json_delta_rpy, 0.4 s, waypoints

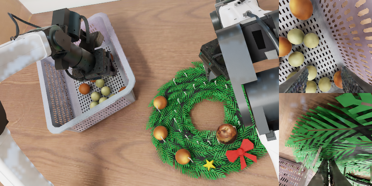R 409 -23 31, -8 52 -85, -71 -63 -32, 0. L 405 273 71, 24 -7 -97, 14 -99 10, 46. Camera -2 -201 699, 43 44 -79, 21 -90 -39

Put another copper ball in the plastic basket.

{"right": {"position": {"x": -4.8, "y": -5.3, "z": -14.0}, "rotation": {"roll": -2.6, "pitch": 0.9, "yaw": -0.1}}, "left": {"position": {"x": -16.0, "y": -22.1, "z": 50.9}, "rotation": {"roll": 3.0, "pitch": -2.5, "yaw": 2.4}}}
